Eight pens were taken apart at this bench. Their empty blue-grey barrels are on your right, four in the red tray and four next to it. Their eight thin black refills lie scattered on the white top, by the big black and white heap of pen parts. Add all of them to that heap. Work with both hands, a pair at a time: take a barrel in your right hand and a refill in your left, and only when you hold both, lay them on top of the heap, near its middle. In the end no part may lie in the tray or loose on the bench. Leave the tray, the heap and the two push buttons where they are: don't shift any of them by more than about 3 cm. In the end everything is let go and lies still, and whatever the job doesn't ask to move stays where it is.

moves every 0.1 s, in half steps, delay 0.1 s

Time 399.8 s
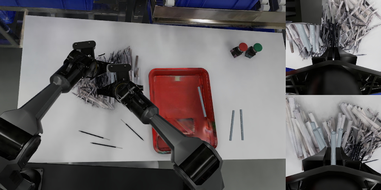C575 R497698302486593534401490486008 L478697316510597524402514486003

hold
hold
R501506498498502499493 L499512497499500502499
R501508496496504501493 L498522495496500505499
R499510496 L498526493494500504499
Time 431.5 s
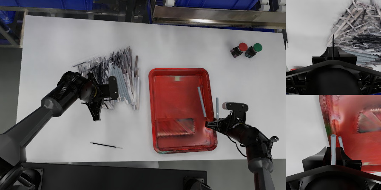C575 R589692272500594535400498506008 L483693288523597503471504596002

R357488537500508511493 L490494550491410488499
R361482543503508510493 L492496552492410486499
R360482547505508510493 L493496555494408487499
R359486549505504508493 L492498557493410485499
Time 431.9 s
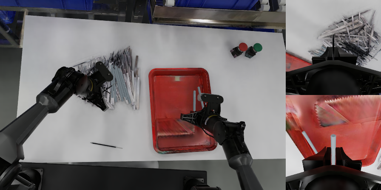C575 R565689278496594535401493508008 L481691294524597509429512569002

R358490550505498508493 L491500559494410483499
R358490550504488506493 L489502566494410481499
R358490550505476504493 L486500574496410482499
R368492548506472500493 L480510591499428485499
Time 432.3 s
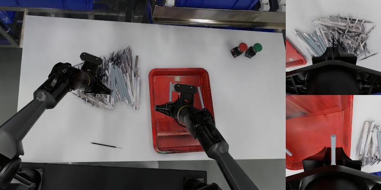C575 R541688285490593535401488503008 L479691302525596515405521525002

R378494543506470500493 L474520606504446489499
R404498535506478500493 L480534591506470494499
R428502529506482500493 L485542569508484496499
R456502520506490500493 L495530543509494499499
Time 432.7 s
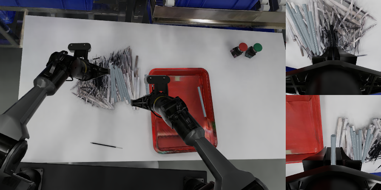C575 R523689290485593534401488489008 L475697314523595520403524500002

R477500517506494500493 L502516530509498499499
R491494514506496500493 L504502523509498499499
R495490513506498500493 L503496520509500499499
R498488512508498501493 L504494518510500497499
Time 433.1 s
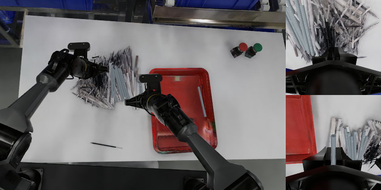C575 R521690291485593533401489488008 L475699315523595520403524499002

R498490512508498501493 L504494518509500499499
R498490510506498500493 L502496518509500499499
R500490511506498500493 L503496516509500499499
R500490511506496500493 L503496516509500499499
R500490511508496501493 L503496516509500499499
R500490511508498501493 L503496516509500499499
R500490513508498501493 L503496516509500499499
R500490511508498501493 L503496516509500499499
R500490511508498501493 L503496516509500499499
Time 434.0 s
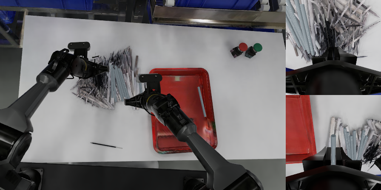C575 R520690291485593533401489488008 L475699316523595520403524499002

R500490511508498501493 L502496511507500498499
R500490511508498501493 L500498506
R500490513508496501493
R498490510508496501493
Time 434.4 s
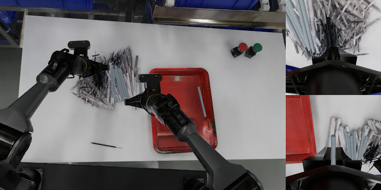C575 R520690291485593533401489488008 L475699317524594523403525500002

R500490511508498501493
R486488514506496500493 L499502497
R470486517506494500493 L499502496497502501499
R430482530506498500493 L500502494
R396478539508502503493 L501504492495502502499
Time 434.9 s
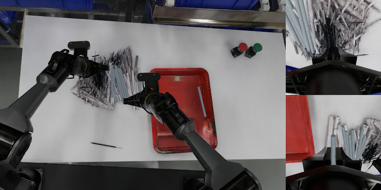C575 R516690292485593533401489487008 L475699317524594523403524500002

R376482548509504503493 L500508489493502502499
R371488549509504503493 L500512489493502502499
R393504542509500503493 L501512492493502502499
R415516535509494503493 L501512492
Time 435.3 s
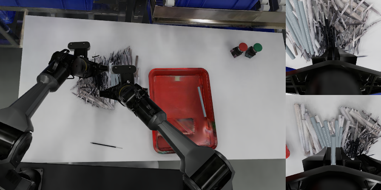C575 R495692298485593534401488489008 L475700316523595521403524499002

R454510528510494502493 L502508494
R477498523510496502493 L502504494
R489478519511496504493 L502504494
R493468519513496505493 L502502494
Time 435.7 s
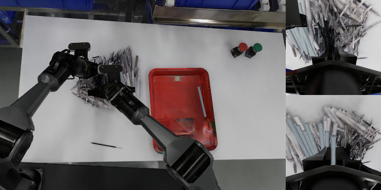C575 R489699299486594532401490488008 L475701316523595521403523499002

R494464517513496505515 L501502496498502499516
R494464517513496505515 L501504496498500499516
R498458516513498505511 L501504496498500499511
R503452516513498505500 L502504494
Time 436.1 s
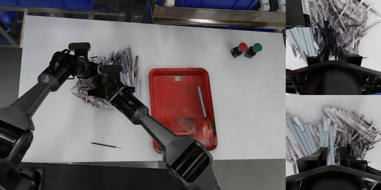C575 R490699300486594532401490488021 L475701316523595521403523500017

R539444516511504504500 L501502496
R576438515511510504500 L501502496
R618442515510512502500 L505494493
R643454516511510500500 L503488491498502499500
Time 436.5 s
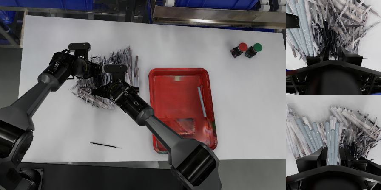C575 R499695299488594532401490493021 L475701316523595520403523500017

R654464516510494495500 L511478457497508501500
R652472515511482493500 L519466426496514501500
R651478512512468491506 L527468391498538506505
R651484512512462491506 L530476372500560511505
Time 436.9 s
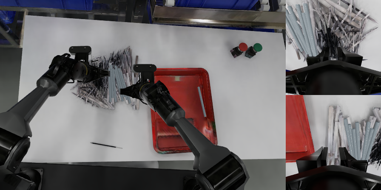C575 R524693299491595530401494489024 L477698308523595519403523506019

R652488511512460490500 L529488374503578514511
R652492511512460490500 L525494386505586517508
R650498508514468492500 L520500399506590517511
R651502506514476492500 L518504404505590517507
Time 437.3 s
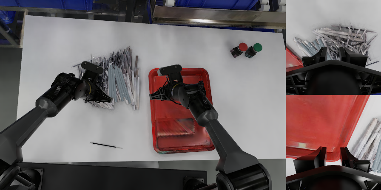C575 R549694299488595528405497469027 L481695290523596513414514549032

R651508506513496494500 L515506407505590515508
R653512507512512496500 L513508407505592515500
R641520505510524497500 L513512405503592514500
R630526505510530497500 L512514402503592514500
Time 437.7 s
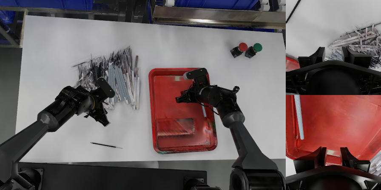C575 R572697299490594531404499471027 L484695278522597507448506585040

R599534504507526498500 L514518392502590513500
R573538503505520498500 L513522381502590513500
R544528503504512499500 L514530375498576512500
R525518503504506499500 L512536374497564509500
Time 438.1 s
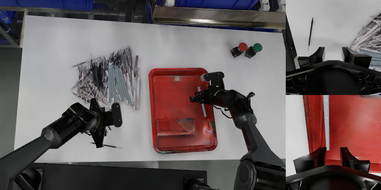C575 R585702299494594533402500482027 L488697261520598500494501600040

R514506503505504498500 L507540398495544507500
R509502503 L507542424496530505500
R509500503 L503534452494516504500
R508500501 L500526470494508504500
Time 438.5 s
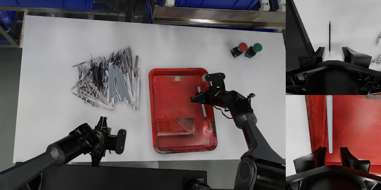C575 R585703299494594533401500483027 L489701249518598498514500599040

R508500501 L496520482494502506500
R508500501 L495518483494500506500
R508498503 L493518485492500505500
R508498503 L492518486491500507500
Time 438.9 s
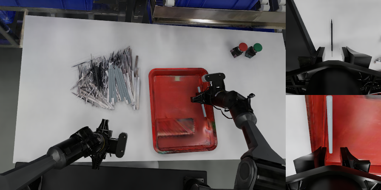C575 R585703299494594533401500483027 L490702248519598498516499599040

R508498503 L492516486491500507500
R508498503 L492516486493500508500
R508498503 L492516486493500508500
R508498503 L492516486493500508500
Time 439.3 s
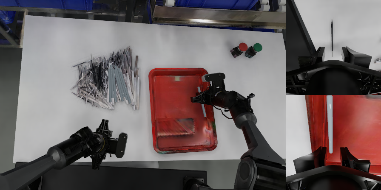C575 R585703299495594534401500483027 L490702248519598498516499599040

R506498500 L491516488493500508500
R504498499 L491516488493500508500
R504498499 L491514488494500506500
R504498499 L493514489494500506500
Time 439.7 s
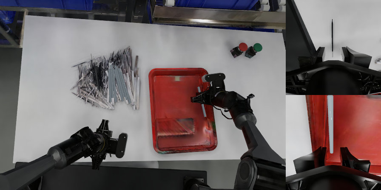C575 R586704299495594534401501483027 L490702248518598497516500599040

R504496501 L493514489494500506500
R504496501 L493514489494500506500
R504496499 L493512489494500506500
R504496501 L493512489494500506500
R504496501 L493512489494500506500
R504496501 L493512489494500506500
R504496501 L493512489494500506500
R504496501 L493510489494500504500
R504498501 L495506492
R504496501 L496504494
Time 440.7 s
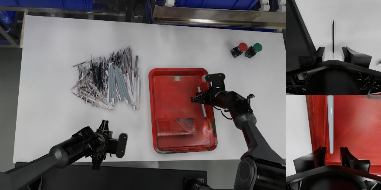C575 R586704299495594534401501484027 L490703247518598496515501599040

L495504496
L495504496
L495504496
L495504496
L495504496
L495502496
L496502499
hold
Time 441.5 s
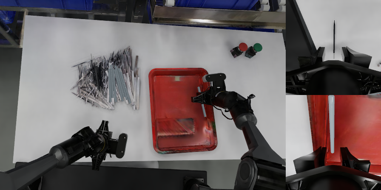C575 R586703299495594535401501484027 L489703247517598495516502599040

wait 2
R499508502 L502506501
R496516505497500501500 L506514502501498498500
R497526509 L511524504503498497500
R495538515 L519530505506498494500
R492538516497498501500 L521528508506500494483
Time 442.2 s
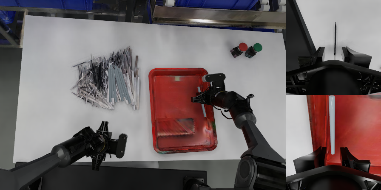C575 R586706299495594534401501485027 L489707246516599495515503599040

R492532516 L519526507505500493483
R492526510 L511522504504500495491
R492526504 L504520501504500495500
R492528497 L500518500
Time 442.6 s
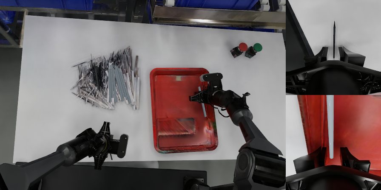C575 R586709301495594534401501484027 L491711246517598496515502599024

R493528491 L498516499
R491524490 L500512500
R491522488 L498512499
R491522488493498502473 L498512499502500501477
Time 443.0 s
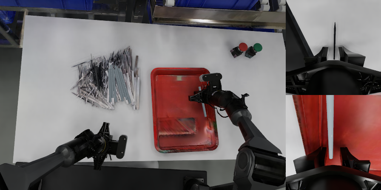C575 R586710302495593536401501484027 L491712246519598497515500599024

R492522486493498502473 L498512499502500501477
R493520489495498502487 L495512496499500502490
R493518491495498502493 L494512494
R493518491495498502493 L494512494
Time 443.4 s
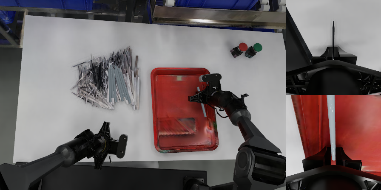C575 R586711302495593536401501484008 L491712247521598498515499599002

R493518491495500502493 L494512494
R493518489495500502493 L494512494
R493518489495500502493 L494512494
R494508494 L499504497
R496500499 L504496501
R494472500 L505466504
R491444501 L506436506
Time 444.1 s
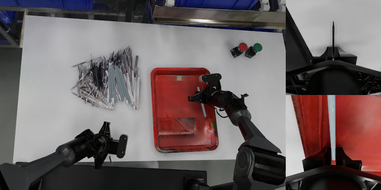C575 R586710302495594535401501484008 L491711247519598496515501599002

R481430499 L504420518
R473430499 L502416529506498496499
R471456498 L500440530506498496499
R474478497 L499462527505498498499
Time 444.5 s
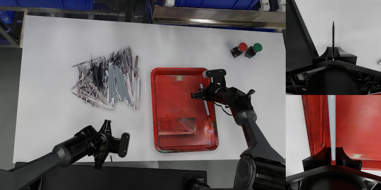C575 R584700302495594535401501485008 L491701248518598495516502599002

R482492498 L501478520
R488496498 L503484516505500498499
R492496499 L504486512506500496499
R492496499 L504486512506500496499
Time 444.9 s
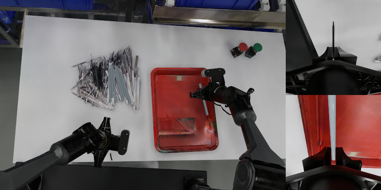C575 R583699302495594534401500485008 L491700249518598495515502599002

R492496499 L504486512506500496499
R491498501 L503488510
R491498501 L503488510
R492498499 L503488510
R492498499 L503486510
R492498499 L503486510
R492498499 L503488510
R492498499 L503490510
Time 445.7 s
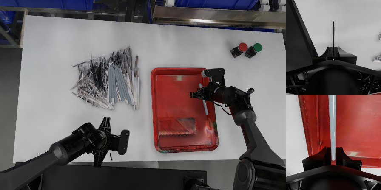C575 R583699302495594534401500485008 L491700249519598496515502599002

R492498499 L503490510
R492498499 L504492508
R492498499 L502494505
R493498502
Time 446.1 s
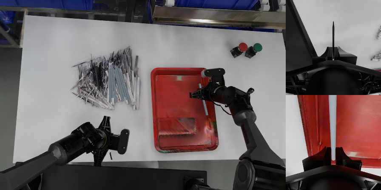C575 R583699302495594534401500485008 L491699250519598497515500599002

R493498502
R494498500
R494498500
R494498500
R494498500
R494498500
R496498501
R496498501
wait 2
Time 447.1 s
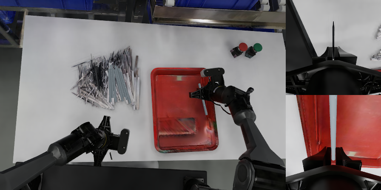C575 R582699302495594533401500484008 L491699251520598497515500599002

hold
L498498506500498500499
L497498514500494500499
L492492540496474499499
L486488561495458496499
R494498500502498501493 L483488577491434495499
R485496499500496500493 L481492580488420491499
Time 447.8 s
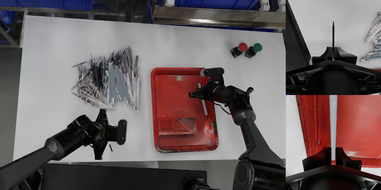C575 R582699302494594533401500484008 L490696260522597501496500600002

R454486504501492503493 L483496577485410488499
R425480507501490504493 L485498576482408485499
R389470513500496511493 L492496576483406481499
R366466517503504516493 L494496574484404479499
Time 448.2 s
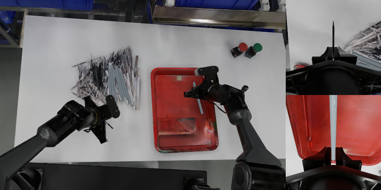C575 R571696303491594533402498479008 L486694272526596506449508586002

R353466519503518522493 L493496576483404477499
R348468521501526526493 L493496578484406475499
R348470521499530527493 L491494582482406472499
R347476523499530527493 L492492586484406473499
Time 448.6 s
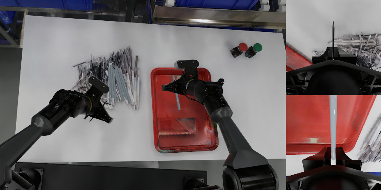C575 R546690307484592536401487489008 L483694283531594513415521548002

R348484521498518523493 L488490604484408473499
R348486521498508518493 L484488620487410472499
R358488521500492511493 L480490631493430478499
R367490520502484505493 L480492631501450485499
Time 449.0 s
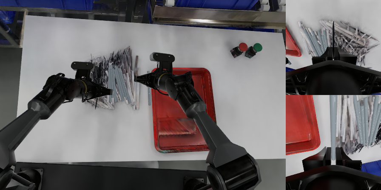C575 R523687309477591535403477496008 L480693298533592520406532506002

R400498517504484501493 L484496609503470491499
R424502515504486501493 L487502583504480495499
R457502512504492501493 L493502549503490497499
R479500511 L496500528503494497499
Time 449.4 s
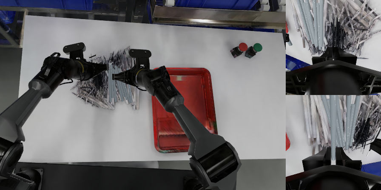C575 R506689311473591532404476488008 L477694315532591526408536488002

R490494509 L502496513
R495490509 L503492510
R497488508 L505488508
R499488508 L505488508
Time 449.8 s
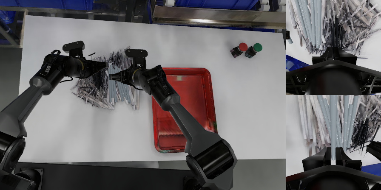C575 R505690311473591532404476487008 L476695316532591525408536487002

R499488508 L505488508
R499488508 L505488508
R499488508 L505488508
R499488508 L505488508505500498499
R499488508 L506488506
R500490506 L504490506
R500490506 L502492505
R498492506 L502492505
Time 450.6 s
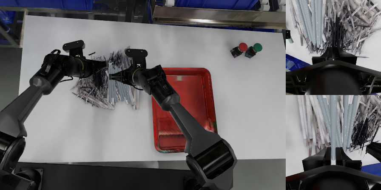C575 R505690311473591532404476487008 L477695316532591526408536487002

R500492506 L503492503
R500492506 L503492503
R500492506 L503492503
R500490506 L503492503
R500492506 L502492505
R500492506 L502492505
R500492506 L502492505
R500492506 L502492505
R487490506 L500494511
R476490506 L496494516503498499499
R445498510502502501493 L494504528
R419512511498506499493 L490518539497498501499
R423534506496502499493 L490532533
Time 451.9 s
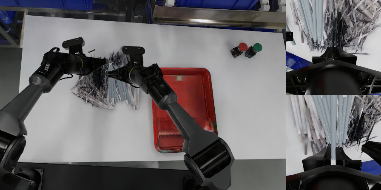C575 R498688314472589535404475488008 L476695321532590528408537487002

R442548500 L493538519
R471542498 L496530505
R490528503 L499518504
R496506505 L501508503
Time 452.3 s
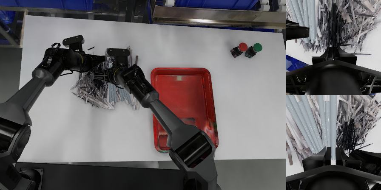C575 R491696313474591532403477488008 L475700323531591526408536487002

R496496505 L502504501
R499496504504498499515 L500504500498500499516
R497496503503498499515 L500504500498500499516
R499488504504498501511 L500496500500500500511
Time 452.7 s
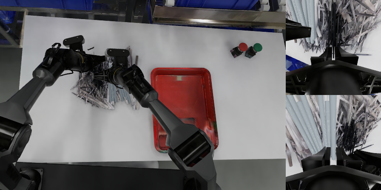C575 R491696313474591533403477488020 L475700323532591526408536487016

R499480502 L498486499
R520450499508498503500 L482458498506498500500
R537422497512498502500 L464434493513496500500
R574404489516498502500 L431416484519492505500
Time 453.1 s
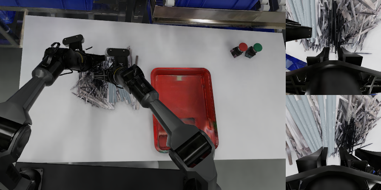C575 R492692313473590535404476487021 L474696324532590529408537487017

R602402482517500500500 L407416475524492511500
R624422471518500496500 L387430465527490514500
R629436462518500496500 L380440461528490517500
R631456450519498494507 L379454452529490519506
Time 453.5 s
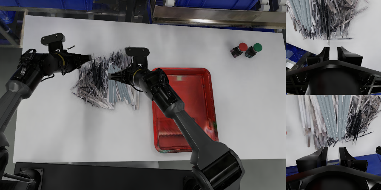C575 R510677308474587542404478485021 L458683318526587541407534486017

R632472442520498492507 L379464445530490522506
R627490431521500490509 L383478436531490526511
R623506426519500490506 L385486430531490526508
R617522417517500489507 L391498424528492527510
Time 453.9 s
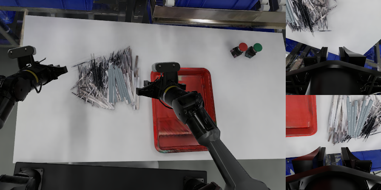C575 R531671296477583551403483483033 L439677306513582556405526485030

R614536414516500487505 L396506417528492529507
R606550409516502487500 L406518413527494531507
R600562407514502484500 L412528408526494533500
R586570410512504485500 L428534416524496532500
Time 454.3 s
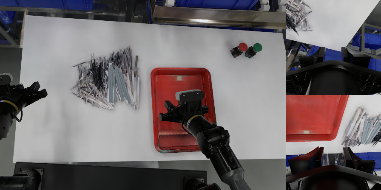C575 R550675279482578559402492481037 L423678290499574568403515482039

R575572417510504484500 L441538423523498532500
R555564437507502488500 L459534444518500528500
R542556454504502489500 L470530459513500524500
R526542475501500492500 L482520481507500515500
